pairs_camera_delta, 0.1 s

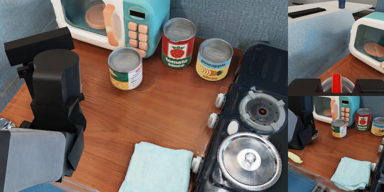R -170 -24 663, -36 -53 77, 93 -30 22, 15. Camera 579, 0 -58 -81

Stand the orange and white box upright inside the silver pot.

position x=+0 y=+0 z=+0 rotation rx=+0.1 ry=+0.0 rz=+0.1 grip=-15
